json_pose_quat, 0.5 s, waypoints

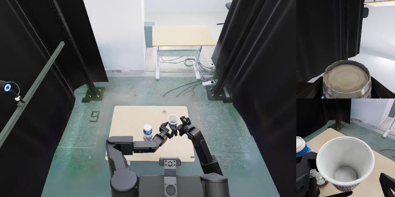R 440 -95 436, 71 56 -43, 62 -78 0, 99. L 460 -74 378, 77 -64 0, 64 77 -1, 62. Camera -110 75 1416, 62 3 -78, 1 -100 -2
{"right": {"position": [0.440, -0.095, 0.436], "rotation": [0.176, -0.798, -0.281, -0.504], "gripper": 0.099}, "left": {"position": [0.460, -0.074, 0.378], "rotation": [0.663, 0.240, 0.665, -0.244], "gripper": 0.062}}

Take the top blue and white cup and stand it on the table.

{"right": {"position": [0.460, -0.079, 0.424], "rotation": [0.175, -0.797, -0.281, -0.505]}, "left": {"position": [0.457, -0.074, 0.377], "rotation": [0.663, 0.239, 0.666, -0.246], "gripper": 0.060}}
